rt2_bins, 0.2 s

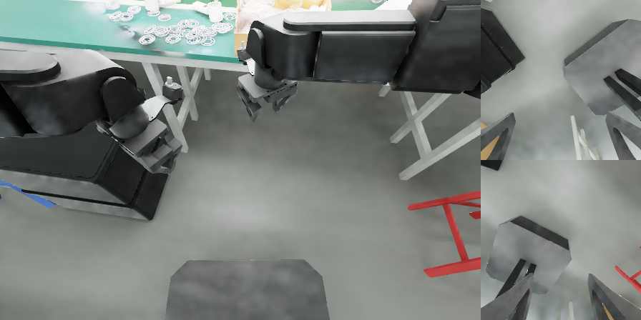R 557 -30 102, -1 0 -100, 49 -87 0, 60. L 434 196 116, -1 -1 -100, -61 -79 1, 99. Base. Camera 217 26 467, 50 0 -86, 0 -100 0

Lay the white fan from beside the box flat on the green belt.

0 130 133 130 128 127 127 102 130 129 130 131 126 127 1 128 128 128
